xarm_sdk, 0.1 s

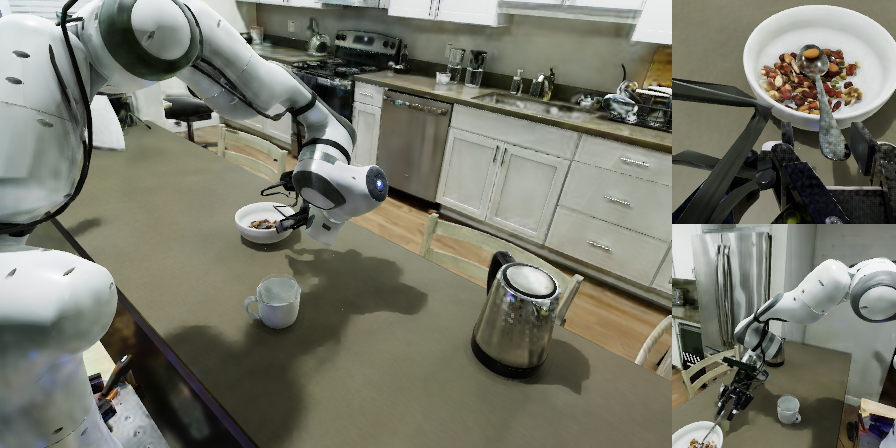R 582 230 91, -1 80 -60, 100 -1 -4, 46. Camera -4 -505 623, 63 61 -49, 71 -70 5
arm.set_servo_cartesian([581.5, 229.6, 91.4, -176.4, -53.0, 86.3])
arm.set_gripper_position(442)

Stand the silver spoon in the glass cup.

arm.set_servo_cartesian([590.9, 231.8, 84.4, -179.7, -53.5, 88.8])
arm.set_gripper_position(56)
